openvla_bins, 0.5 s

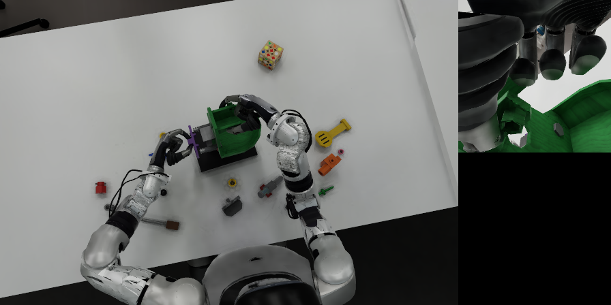R -3 -76 685, -80 36 47, 29 93 -22, 49, tips -11 -69 135, -12 -132 134, 2 -77 89, 16 -82 84, 33 -86 75. L -100 -27 767, 91 -23 34, -31 -93 22, 13, tips -3 83 131, -6 109 130, 3 80 84, 18 83 80, 32 84 73. Camera 864, 0 -24 -97

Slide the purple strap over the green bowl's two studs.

128 128 128 128 128 128 101 128 128 128 128 128 128 128 128 128 128 128 128 128 128 128 131 130 129 135 133 123 0 128 128 128 128 128 128 128 128 128 128 128 128 128 128 128
